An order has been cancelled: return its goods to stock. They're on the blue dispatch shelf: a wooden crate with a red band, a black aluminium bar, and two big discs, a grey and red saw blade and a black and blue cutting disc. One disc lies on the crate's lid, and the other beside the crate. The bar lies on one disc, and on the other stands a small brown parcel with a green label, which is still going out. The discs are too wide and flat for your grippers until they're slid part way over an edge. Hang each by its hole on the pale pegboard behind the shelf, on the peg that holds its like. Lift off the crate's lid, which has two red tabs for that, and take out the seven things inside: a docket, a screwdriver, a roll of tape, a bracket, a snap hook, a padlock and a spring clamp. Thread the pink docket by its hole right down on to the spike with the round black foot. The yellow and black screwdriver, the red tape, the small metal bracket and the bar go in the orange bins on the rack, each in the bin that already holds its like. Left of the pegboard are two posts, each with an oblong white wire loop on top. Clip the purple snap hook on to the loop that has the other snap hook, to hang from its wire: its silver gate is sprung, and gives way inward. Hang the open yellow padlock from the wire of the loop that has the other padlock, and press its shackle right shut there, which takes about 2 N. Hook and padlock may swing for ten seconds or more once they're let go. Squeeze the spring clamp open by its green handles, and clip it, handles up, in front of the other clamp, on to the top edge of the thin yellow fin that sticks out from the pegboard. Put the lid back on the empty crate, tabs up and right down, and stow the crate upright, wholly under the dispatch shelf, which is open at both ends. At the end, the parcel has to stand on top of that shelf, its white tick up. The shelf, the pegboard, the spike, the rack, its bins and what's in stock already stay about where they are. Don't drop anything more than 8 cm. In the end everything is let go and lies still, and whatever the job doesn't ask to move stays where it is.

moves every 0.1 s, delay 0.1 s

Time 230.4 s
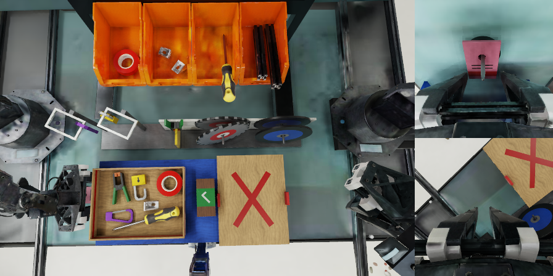C580 R571612234482596479421499562019 L431666239529596500497501600053

L499455493
L496442494
L494435494
L497433495
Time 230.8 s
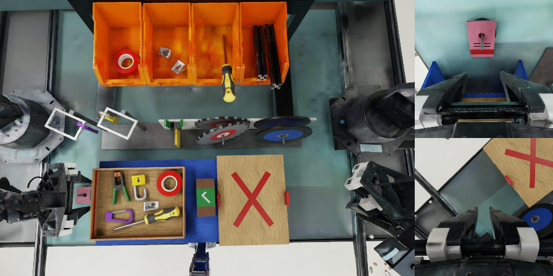C580 R571612234482596479421499562019 L430651239531595500497501600053

L499434495498499501500
L525453496500496505500
L550472498502493509500
L571484502502489512500
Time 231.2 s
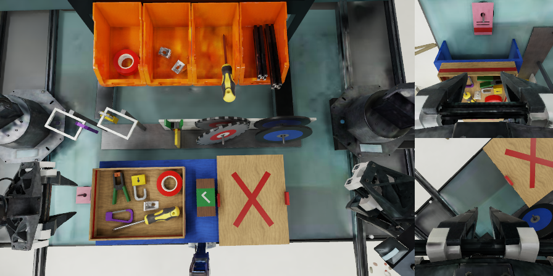C580 R571612234482596479421499562019 L436632239526597502495499600053

L577488502500489513500
L578489501498491513500
L578488500496492512500
L574490500495494511500
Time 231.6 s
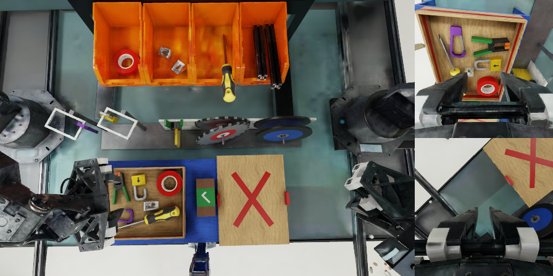C580 R571612234482596479421499562019 L463628241509599504484497599053

L570493500494495510500
L546503499495496507500
L524512498497498504500
L509511495
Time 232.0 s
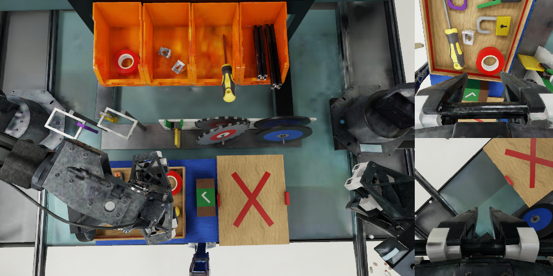C580 R571612234482596479421499562019 L480631244498600501479499598053

L505507494
L504501495
L503498496
L501497496
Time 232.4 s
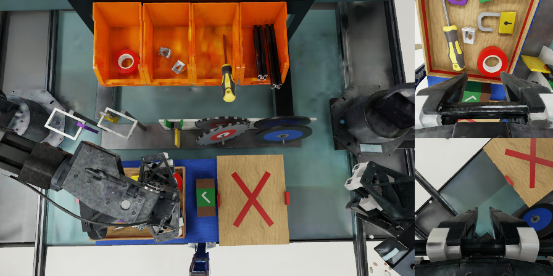C580 R571612234482596479421499562019 L481633243498600500479500598053

L500497496
L501497497
L501497498
L501497498
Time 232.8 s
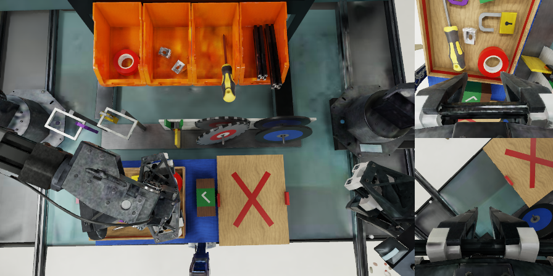C580 R571612234482596479421499562019 L481633243498600499479500598053

L501498498
L501498498
L500499498
hold
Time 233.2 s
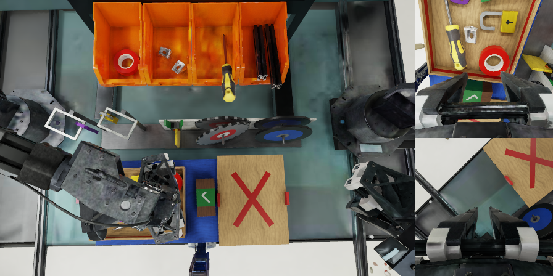C580 R571612234482596479421499562019 L482633242499600499479501598053

hold
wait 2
L500502500500500500476
L500505500500500500476
L499511500500500500487
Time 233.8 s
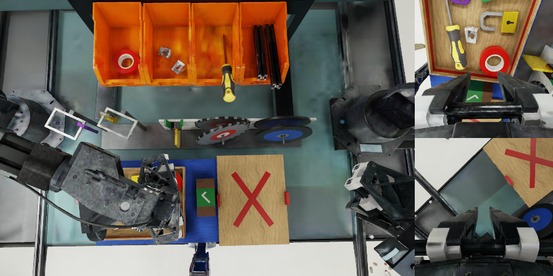C580 R571612234482596479421499562019 L482633242499600499480501598031

L498518500
L497525501
L497528501
L497526501
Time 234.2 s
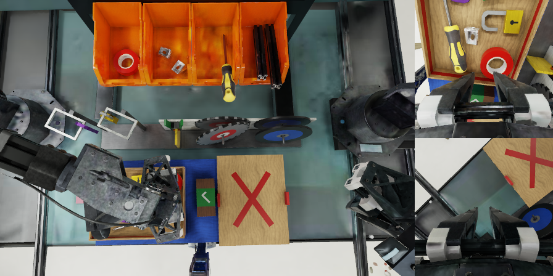C580 R571612234482596479421499562019 L482638241500600498480501598030

L497523502
L497517502
L497513502
L496510503
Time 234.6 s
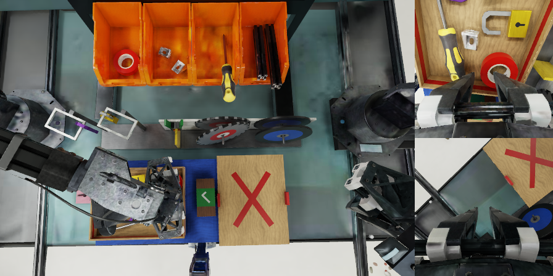C580 R571612234482596479421499562019 L482643241500600498480502598030

L497507502
L497505503
L497505502
L497505502
L497505502
L498504502
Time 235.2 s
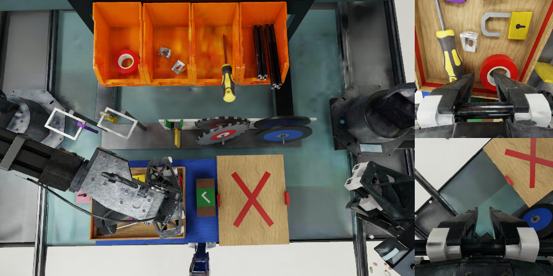C580 R571612234482596479421499562019 L482644241499600499480501598030

L498503501
hold
hold
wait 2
L500500501500499500469
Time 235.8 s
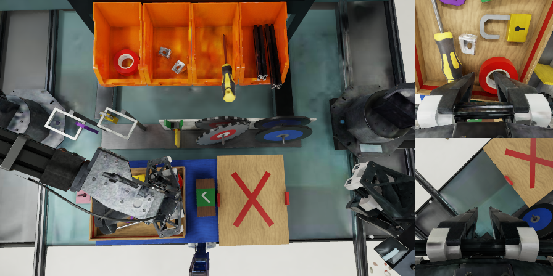C580 R571612234482596479421499562019 L481645242499600499480501598030

L500500500500500500469
L500500500500500500483
L500499500500500500484
L500500500500500500484
L502491499499500499490
L505481498499500497490
L504467499499500497490
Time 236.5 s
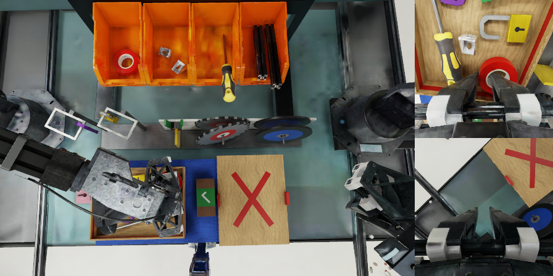C580 R571612234482596479421499562019 L481645242498600499480500598017

L504455498499500497490
L504435504498500496490
L503422510498500496490
L500419514498492496490
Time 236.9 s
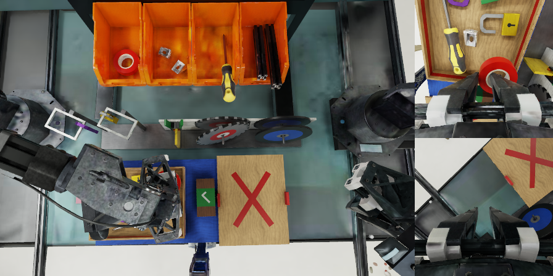C580 R571612234482596479421499562019 L481629243498600499480500598017

L496421517499483497490
L491433517498466497490
L486443517498453497490
L482456523498445497490
